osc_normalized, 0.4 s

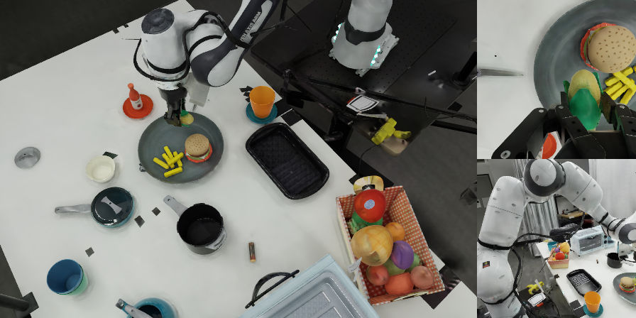R 595 -181 117, -2 -2 -100, 82 56 -3, 45. Camera 957 402 1023, -36 -35 -86, -70 71 0

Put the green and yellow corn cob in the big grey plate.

[0.003, -0.046, -0.268, 0.006, -0.002, 0.052, 0.90]
